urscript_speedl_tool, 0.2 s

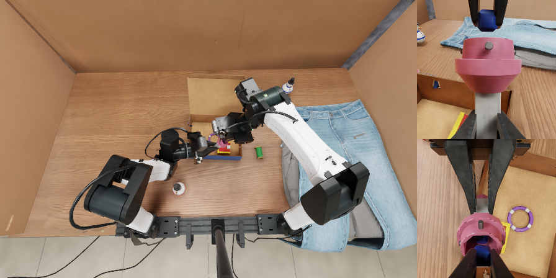R 58 625 249, -45 89 -8, -19 0 98, 10. L 18 692 239, 96 18 20, 20 0 -98, 16. Camera 826, -1 93 36, 100 1 0

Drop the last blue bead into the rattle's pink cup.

speedl(in_tool([0.003, 0.007, 0.000, -0.02, 0.02, -0.01]), a=5) # right
rq_move(255) # right
speedl(in_tool([0.000, 0.000, 0.000, 0.00, 0.00, 0.00]), a=5) # left
rq_move(255) # left
